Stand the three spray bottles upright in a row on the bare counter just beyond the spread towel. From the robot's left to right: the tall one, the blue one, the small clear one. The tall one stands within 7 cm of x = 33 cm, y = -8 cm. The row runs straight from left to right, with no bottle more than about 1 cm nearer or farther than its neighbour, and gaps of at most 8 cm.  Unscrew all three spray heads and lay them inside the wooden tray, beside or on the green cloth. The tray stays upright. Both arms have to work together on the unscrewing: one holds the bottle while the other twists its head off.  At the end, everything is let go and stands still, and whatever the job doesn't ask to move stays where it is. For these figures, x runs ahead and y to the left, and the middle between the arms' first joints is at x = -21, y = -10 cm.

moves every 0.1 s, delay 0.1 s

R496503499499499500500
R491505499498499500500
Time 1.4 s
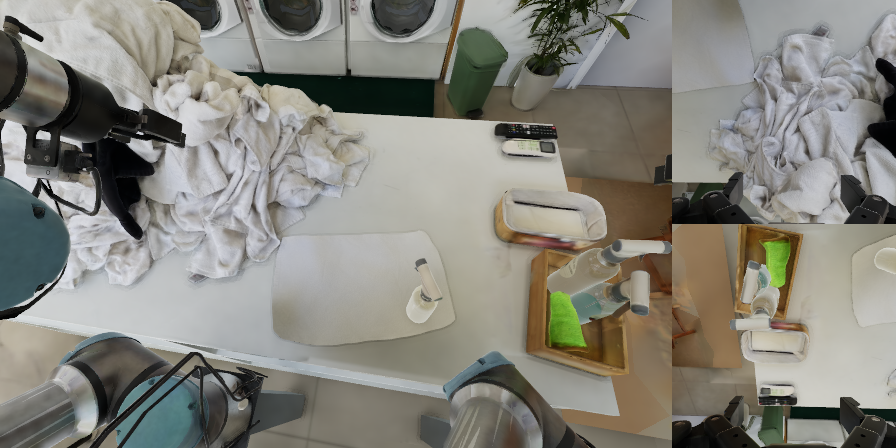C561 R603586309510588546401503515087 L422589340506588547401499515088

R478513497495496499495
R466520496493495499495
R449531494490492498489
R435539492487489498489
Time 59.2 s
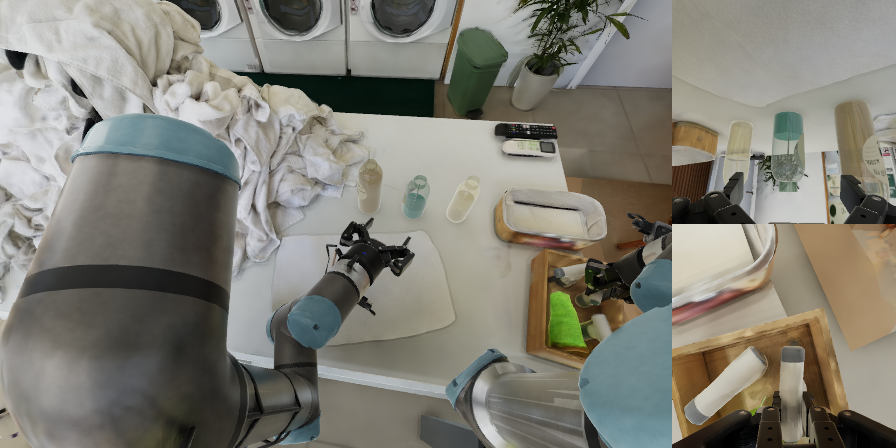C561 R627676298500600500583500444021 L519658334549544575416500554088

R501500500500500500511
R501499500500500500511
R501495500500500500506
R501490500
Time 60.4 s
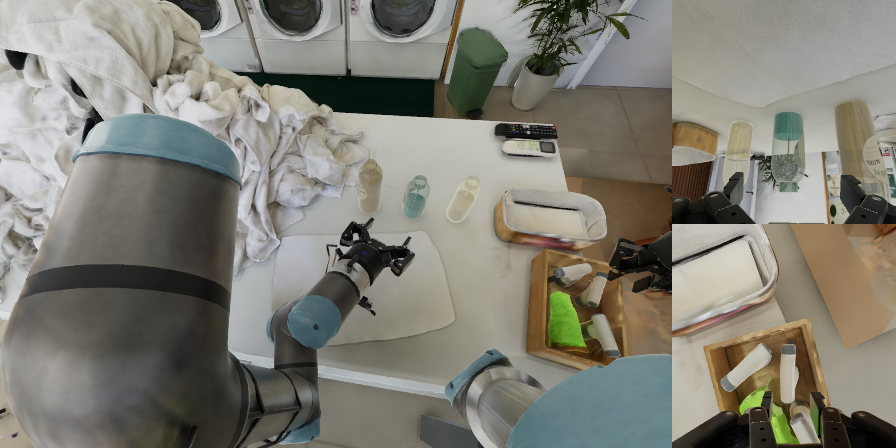C561 R627653298500600500583500444043 L519658334549544575416500554088

R499438499500500500511
R499453499500500500510
R499470499
R500482500
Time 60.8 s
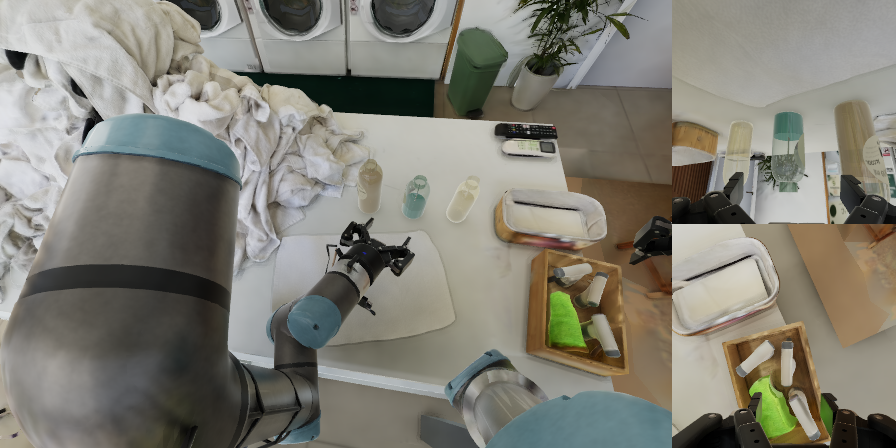C561 R627638298500600500583500444057 L519658334549544575416500554088

R500490500
R500495500
R500497500
hold
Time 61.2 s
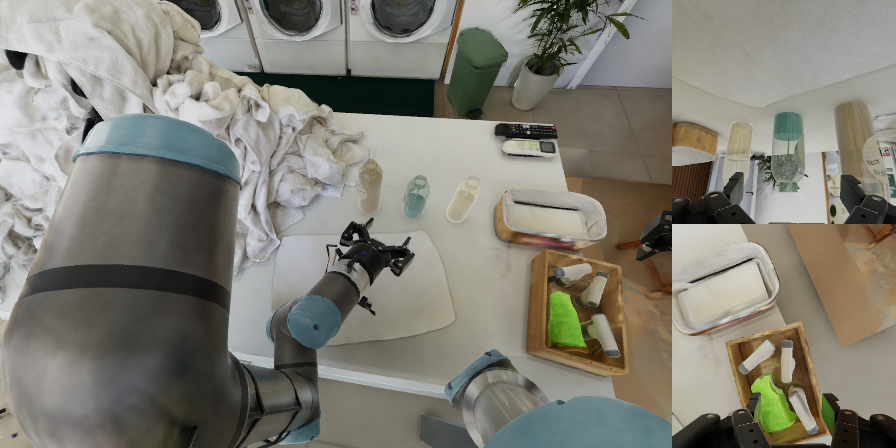C561 R627634298500600500583500444059 L519658334549544575416500554088

hold
hold
hold
hold
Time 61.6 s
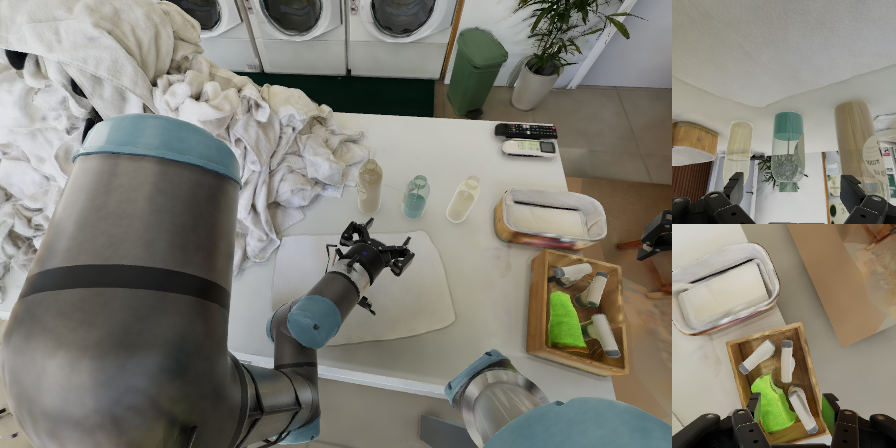C561 R627634298500600500583500444059 L519658334549544575416500554088

hold
hold
hold
hold
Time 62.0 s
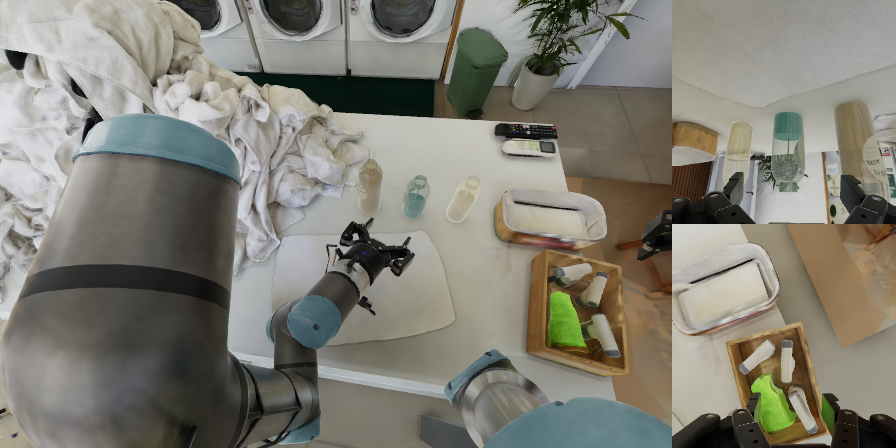C561 R627634298500600500583500444059 L519658334549544575416500554088

hold
hold
hold
hold
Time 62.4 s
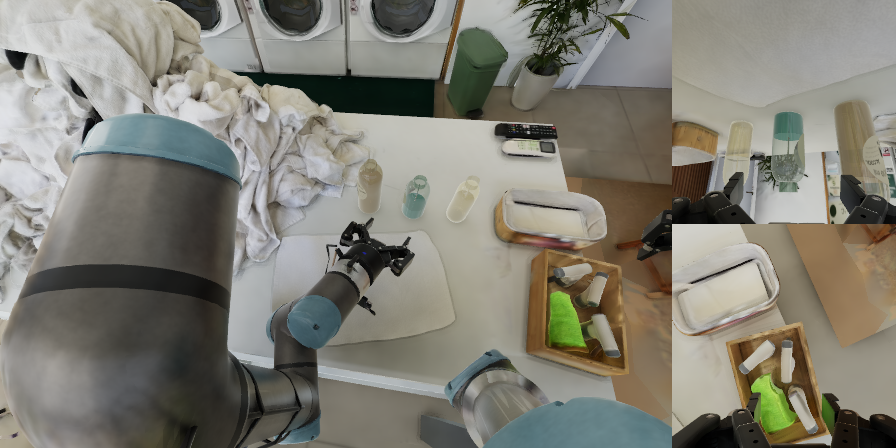C561 R627634298500600500583500444059 L519658334549544575416500554088

hold
hold
hold
hold
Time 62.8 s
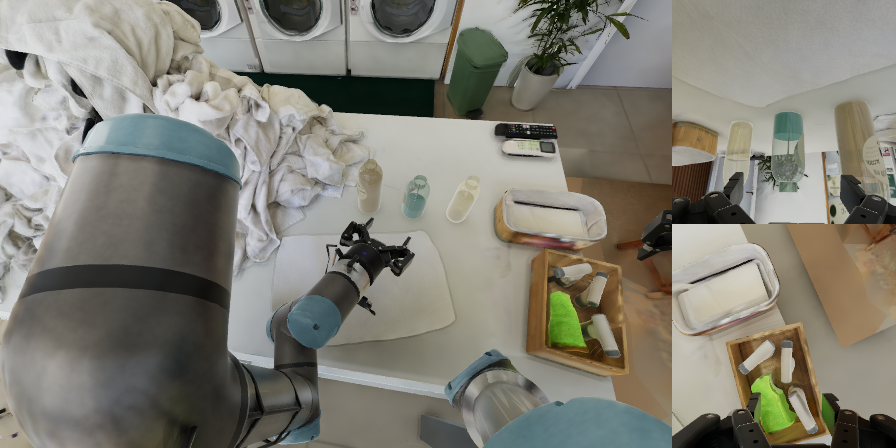C561 R627634298500600500583500444059 L519658334549544575416500554088

done
